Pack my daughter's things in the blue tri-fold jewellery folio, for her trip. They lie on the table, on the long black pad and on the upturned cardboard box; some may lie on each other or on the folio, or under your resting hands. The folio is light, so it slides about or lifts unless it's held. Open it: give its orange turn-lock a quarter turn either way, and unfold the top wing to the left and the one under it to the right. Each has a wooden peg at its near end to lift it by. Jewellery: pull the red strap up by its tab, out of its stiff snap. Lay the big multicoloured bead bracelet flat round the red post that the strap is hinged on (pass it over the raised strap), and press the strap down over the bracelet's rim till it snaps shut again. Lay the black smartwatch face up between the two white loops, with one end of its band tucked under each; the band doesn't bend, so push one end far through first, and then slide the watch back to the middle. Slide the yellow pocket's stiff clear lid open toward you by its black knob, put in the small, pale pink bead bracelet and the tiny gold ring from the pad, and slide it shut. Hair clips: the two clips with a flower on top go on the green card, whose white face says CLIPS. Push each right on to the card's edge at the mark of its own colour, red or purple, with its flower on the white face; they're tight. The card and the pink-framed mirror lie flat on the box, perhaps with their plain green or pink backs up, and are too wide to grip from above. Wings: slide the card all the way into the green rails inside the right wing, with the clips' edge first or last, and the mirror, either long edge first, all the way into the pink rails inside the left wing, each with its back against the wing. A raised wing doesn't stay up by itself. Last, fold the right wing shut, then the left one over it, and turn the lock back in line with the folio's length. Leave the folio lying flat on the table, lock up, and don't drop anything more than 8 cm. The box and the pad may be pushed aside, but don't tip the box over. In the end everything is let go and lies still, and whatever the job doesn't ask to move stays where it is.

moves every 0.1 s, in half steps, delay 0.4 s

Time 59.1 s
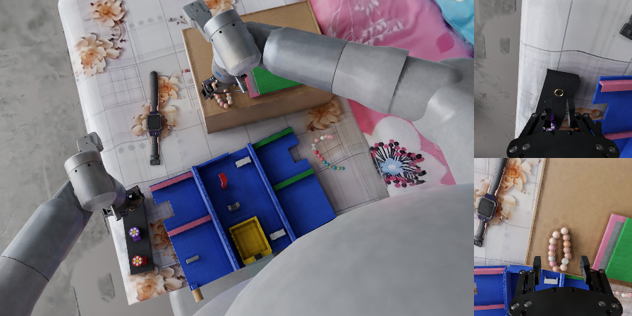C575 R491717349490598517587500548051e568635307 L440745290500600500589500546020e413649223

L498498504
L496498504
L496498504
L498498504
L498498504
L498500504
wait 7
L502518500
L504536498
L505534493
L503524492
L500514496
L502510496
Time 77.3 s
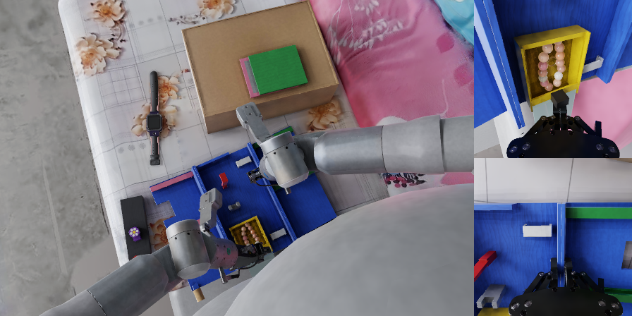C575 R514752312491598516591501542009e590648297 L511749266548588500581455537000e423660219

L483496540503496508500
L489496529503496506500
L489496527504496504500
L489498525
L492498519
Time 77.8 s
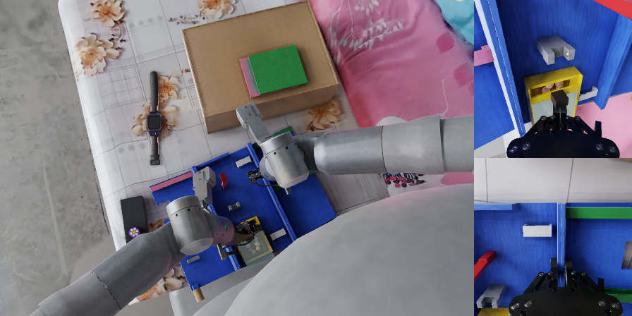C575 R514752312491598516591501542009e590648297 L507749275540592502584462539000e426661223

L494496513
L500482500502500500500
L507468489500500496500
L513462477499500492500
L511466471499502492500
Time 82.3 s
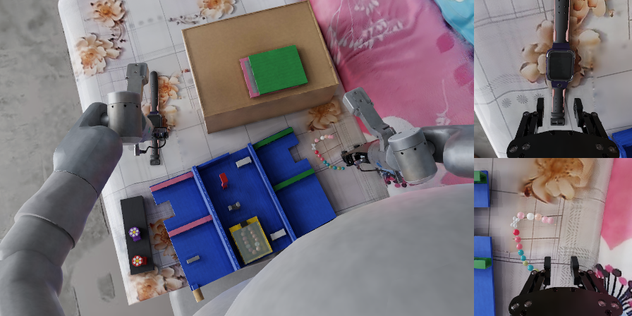C575 R565748324484594531590500544025e629631284 L449749332498598519600501507039e431647253

R498546500500498498500
R498540496
R498524496
R500514500500500500494
R500512498500500500494
R500510496500500500489
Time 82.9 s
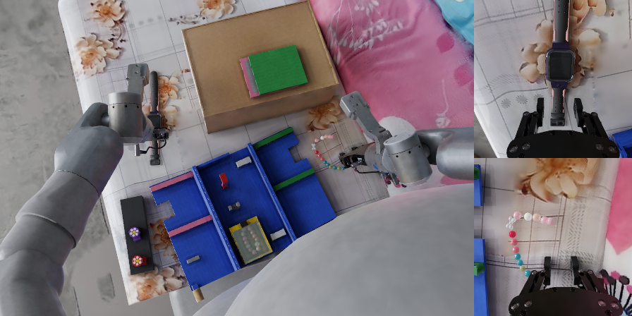C575 R565755323485594531589500545025e627633285 L449749332498598519600501507039e431647253

R500500500500500500490
R500500500500500500491
R504502504500500500493
R500498502500500500495
R502498500500500500495
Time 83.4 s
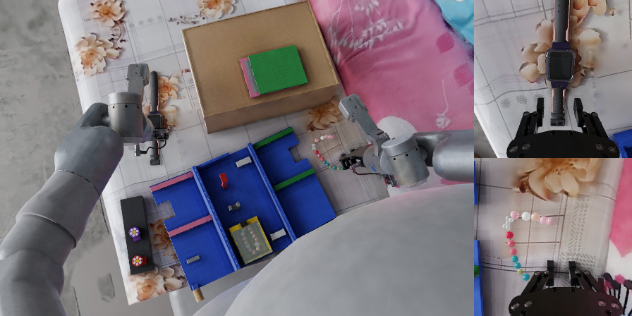C575 R565755323485594532590500545015e626635285 L449749332498598519600501507039e431647253

R502498502500500500495
R504498502
R504498502
R504498502500502498504
R504498502
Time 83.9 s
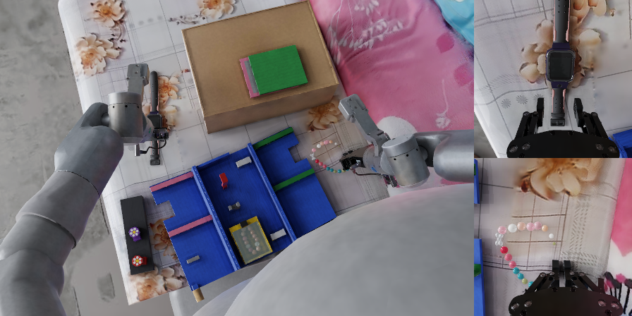C575 R565756323484594531589500545006e626634285 L449749332498598519600501507039e431647253

hold
hold
hold
R500498502502500500514
R500498502502500500513
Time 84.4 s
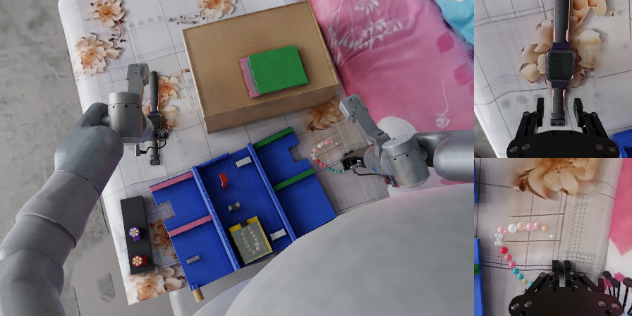C575 R566756323485594531590499544006e626634285 L449749332498598519600501507039e431647253

R500500502500500500509
hold
hold
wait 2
R500500498496488498500
R502500496491478495500
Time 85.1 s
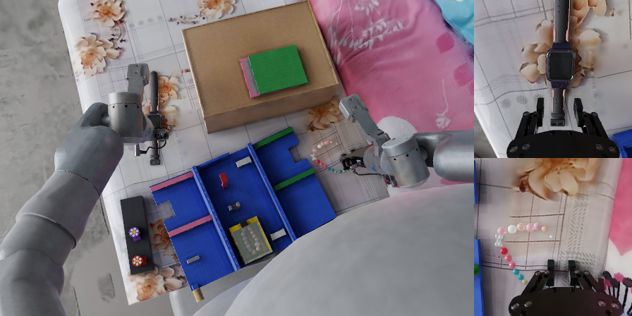C575 R565755323485594532590499544017e626634285 L449749332498598519600501507039e431647253

R506498501489476493500
R505498505491478493500
R502498502491478493500
R502500500491476493500
R502500502496486496500
R502502502
R502504498
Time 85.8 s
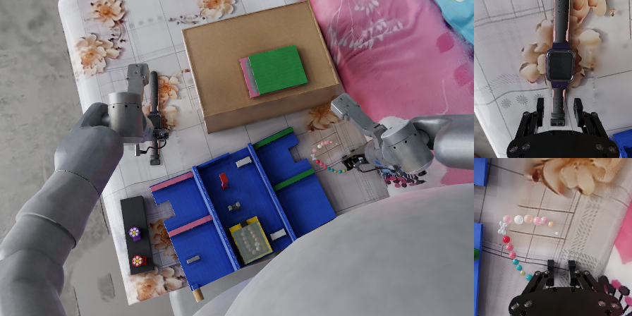C575 R566755322485597519578500562017e625632288 L449749332498598519600501507039e431647253

R502506500
R502506498500500500496
R500506496
R502506496498498500494
R502504496500498500495
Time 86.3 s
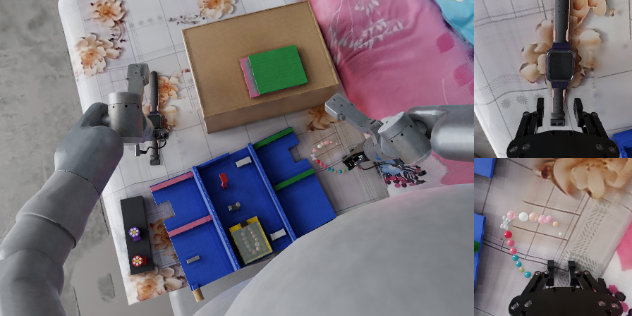C575 R566756323486598516574500567017e623632289 L449749332498598519600501507039e431647253

R502502498500500500493
R502502498500500500495
R502502496500500500495
R502502496500500498495
R504502496500500498495
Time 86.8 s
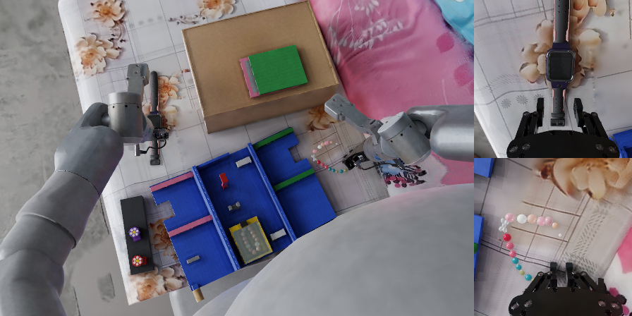C575 R566756323485598516574500567010e623632289 L449749332498598519600501507039e431647253

R502502496498500500504
R500502496
R502502496
R502502496
R502502496
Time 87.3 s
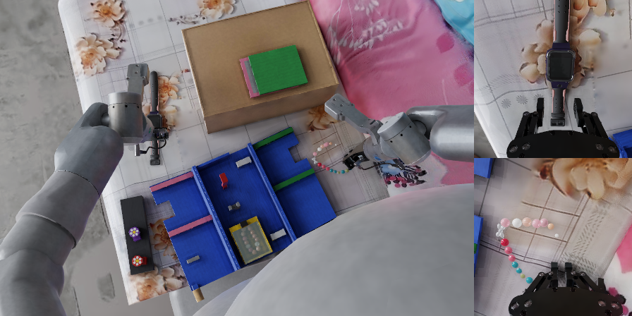C575 R566756323486598516574500567008e623632289 L449749332498598519600501507039e431647253

R502502496
R502502496
R502502496
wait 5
R500478500500514500500
R500454500500528498500
R497438512504534500500
R494438513504534502500
R497462512502518502500
R495484511
R497494512
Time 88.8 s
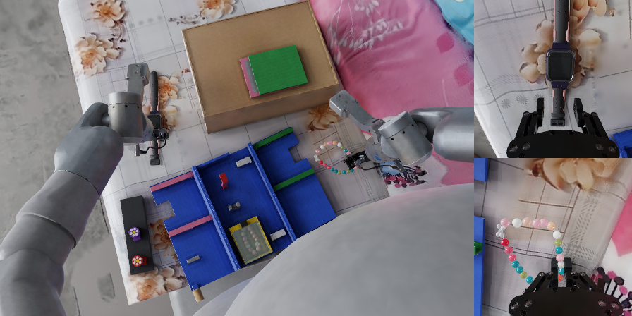C575 R567751322489598517583499556008e625631288 L449749332498598519600501507039e431647253

R495494511
R495494511
R495492511
R495492511
R495494511
R497494512
R497494512
R497494512
R497494512
R497494512
R497494510
R499496506
R500498504
hold
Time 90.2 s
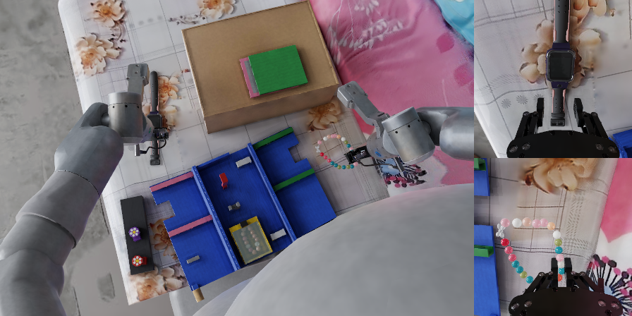C575 R566745322491598518588500547008e628629287 L449749332498598519600501507039e431647253

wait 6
R490486497
R481474494
R457446485
R442422479
R420418475502500502500
R413428472502502502500
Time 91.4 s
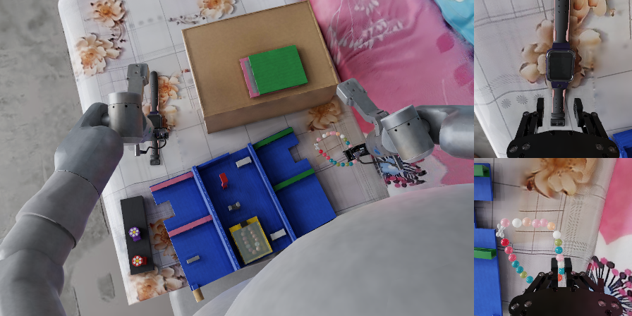C575 R565743323491598519589500546008e627628287 L449749332498598519600501507039e431647253

R394452463504504504500
R386470460505506505500e439558523
R377490449502506504500e419572521
R374502445502508504500
R375504447504510504500
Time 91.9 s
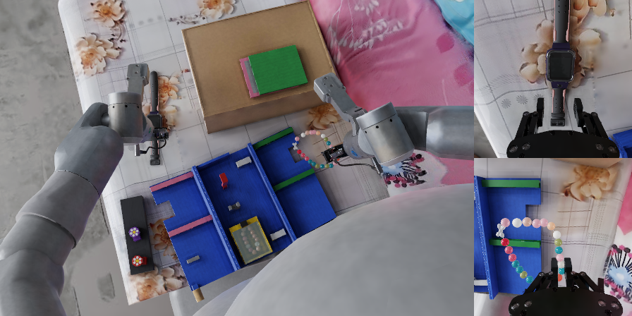C575 R546725317492597522591498542008e622631290 L449749332498598519600501507039e431647253

R377504447504510504500
R397506454502506502500
R412504459502504502500e401486541
R444498483
R463496492504500500500
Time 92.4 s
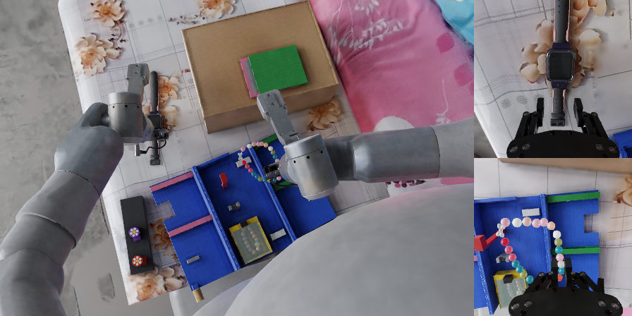C575 R515724306492596527594499533008e601644296 L449749332498598519600501507039e431647253

R487516494
R494530499
R500550502e483494506
R498562500e477496505
R499562508
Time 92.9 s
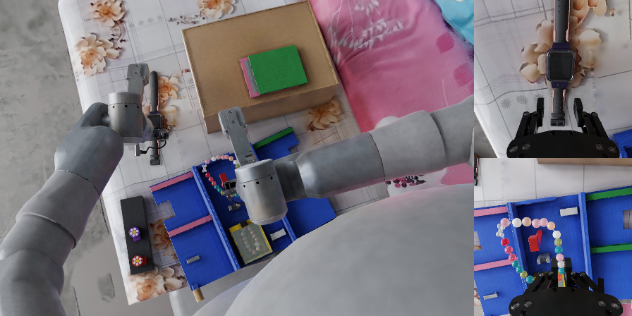C575 R502725301491595529595500530008e583645301 L449749332498598519600501507039e431647253

R497564506
R498568500
R498568498
R500556496
R500546496
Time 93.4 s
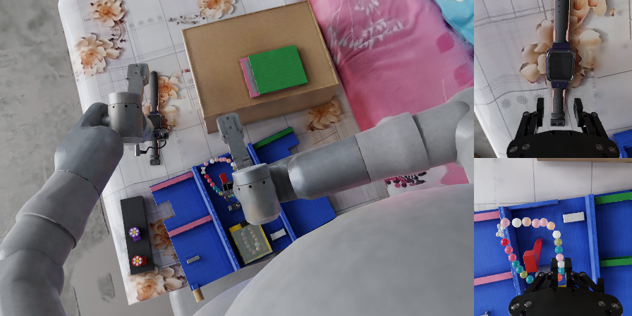C575 R501738303491595529595500530008e579645301 L449749332498598519600501507039e431647253

R498534496
R499524494
R499514494498498500514
R501506494498498500509
R501502494498500500505
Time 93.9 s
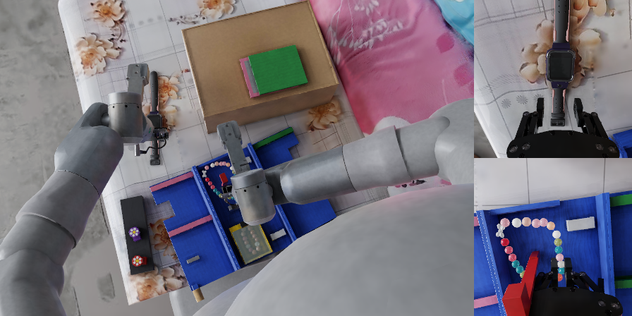C575 R501752305492595529596499529008e576650297 L449749332498598519600501507039e431647253

R501502494
R501502494
R501502494
R501502494
R500502496
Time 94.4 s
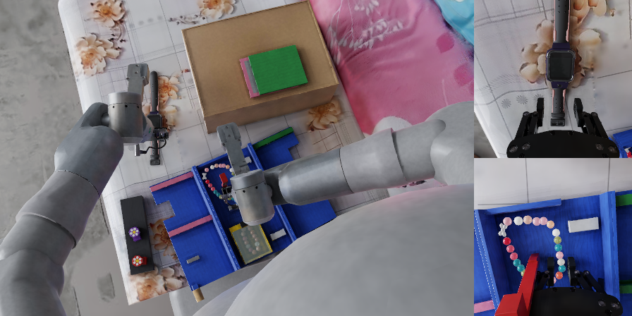C575 R500753304491595529595500530017e575651297 L449749332498598519600501507039e432647253

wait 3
R505472495 L500514500498500500491
R511442491 L500526500498500500491
R512416518487492509483 L500530498498500500494
R513406540472486517483 L500530498
R487418575467486522493 L500526496
R456438579463484524500 L500520496
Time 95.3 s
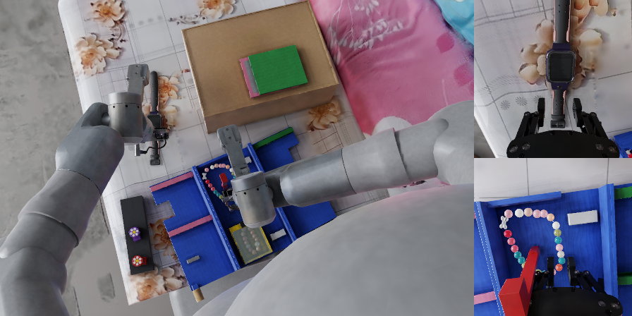C575 R502748302492596528595499530017e578648298 L449751332498598518600501507032e433647254

R444466550478490516500e480502502 L500512496498500500469
R438488515491496507500e461530487 L500506496500500500469
R449504472492498503500 L500504496500500500482
R468504480 L498504496498500500482
R487502490 L498504496498500500482
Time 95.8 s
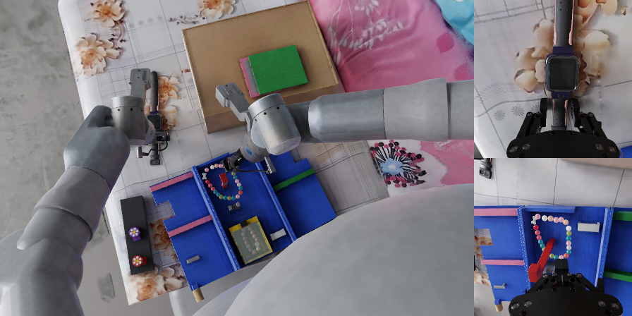C575 R496731314474597498588525540000e586638305 L449756332499598517600500507019e437648256

R494500497e499512492 L498502496
Re503514490 L499488492
L501474490
L506444485
L509420477
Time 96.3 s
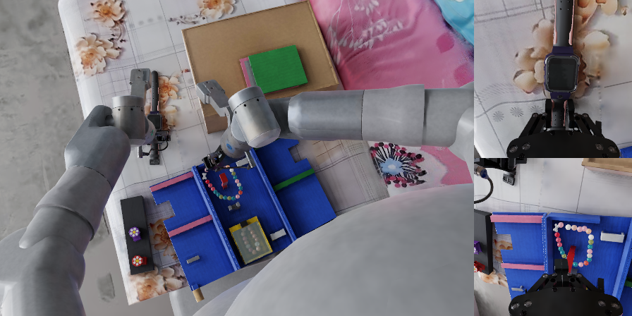C575 R488732310473596494587527540000e580642303 L449756332499598517600500507019e436648255

Re503514490 L522438446500494498490
Re504518486 L536464418498490498490
R498502496 L549488393494488497490
L549494389494486497490
L552496383493488495490
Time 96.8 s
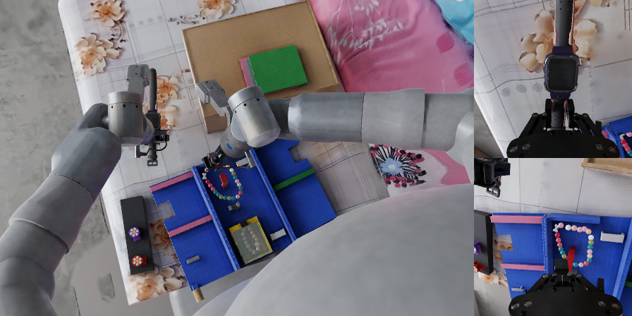C575 R488732310473596494588527540000e581644302 L451744328498599517600501508019e428647249

L550496383492488497490
L550496385494486497490
Re503514490 L554496385494486497490
Re503516488 L552496385492488497490
R498500496 L552496385493488495490
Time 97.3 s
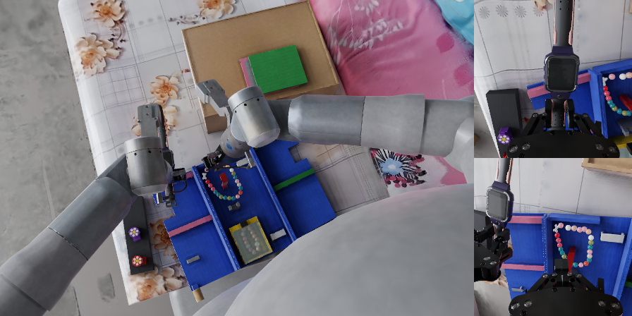C575 R488732310473596494588528540000e581646300 L462739302497599512598500520019e420652232

L542496402494490497490
L534498419494494499490e492496483
L524500446496496500490e490490501
L512498469498498500490
L504498486
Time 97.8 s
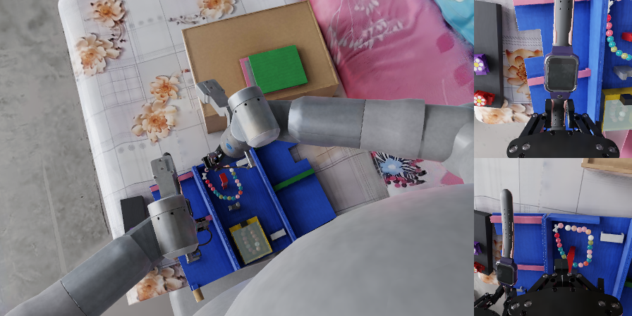C575 R488732310473596494588527540000e581648299 L475737272497600507594500534019e417655219

Re503508492 L501500494
Re503508492
R498502496
hold
hold
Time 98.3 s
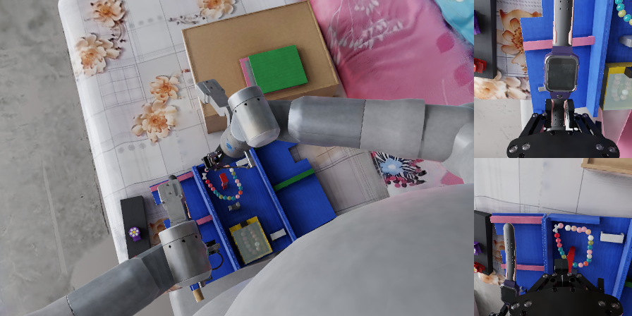C575 R488732310473596494588527540000e581648298 L479737265498600506593500536019e416654217

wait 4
R505500491
R512502481
R519502474
R522500470
R520500468
R520504468
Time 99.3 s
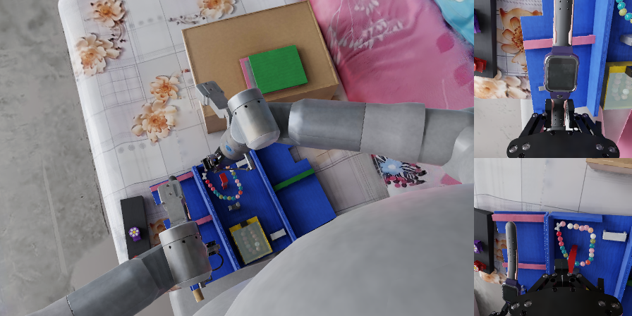C575 R488732308472596494587528540000e582649297 L479737264498600505593500536019e416654217

R520508466
R520510466
R522516466
R522520468e520514480
R520524468
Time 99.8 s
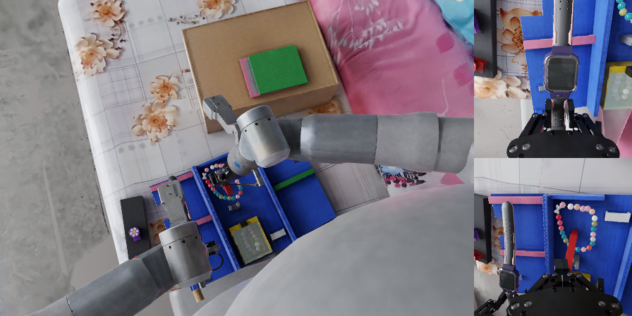C575 R492732300472596494587528540000e587651295 L479737264498600505593500536019e416654217

R516526470
R515530474
R515534476
R514532482
R514530487
